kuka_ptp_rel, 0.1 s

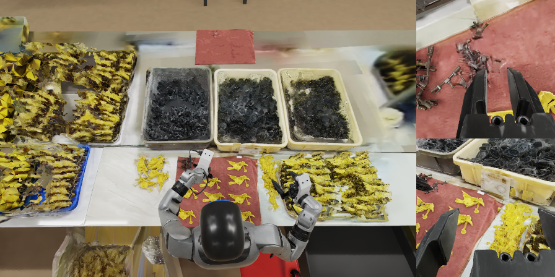R joints 9 -27 -51 -29 18 53 67, 242 -272 191, 87 40 -30, 39 -92 -8, 84. L joints -50 27 -43 16 -70 55 28, 371 32 39, 55 -26 -79, -42 -91 0, 21. Camera -102 47 1148, 50 -3 -87, -7 -100 -1

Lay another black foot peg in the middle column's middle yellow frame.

L: PTP_REL {A1 -0.63, A2 -0.56, A3 -0.63, A4 2.15, A5 1.45, A6 -1.83, A7 -1.87}
L: GRIP(20.9)
